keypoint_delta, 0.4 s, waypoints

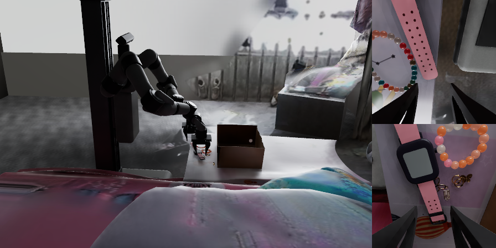R 78 789 1724, 0 100 1, 100 0 -1, 44. L 29 791 1915, -1 100 0, -100 -1 3, 41. Camera 819, 0 34 94, 100 0 0

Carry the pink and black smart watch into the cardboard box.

R501514497504499500495500500 L500510484497501500506500502
